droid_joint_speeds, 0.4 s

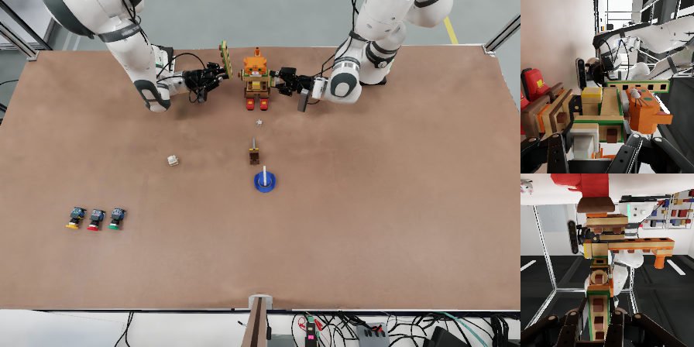R joints 30 40 4 -165 117 62 -24, 121 -132 165, 4 96 28, -100 4 1, 31. L joints -35 24 -11 -156 -119 96 91, 133 54 142, -25 -97 0, 1 -1 100, 63. Camera 826 28 928, -33 -2 -94, 0 100 -2

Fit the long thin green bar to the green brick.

[-0.03, -0.01, 0.07, 0.02, 0.04, 0.04, 0.01, 1.00, 0.00, 0.00, 0.00, 0.00, 0.00, 0.00, 0.00, 0.74]
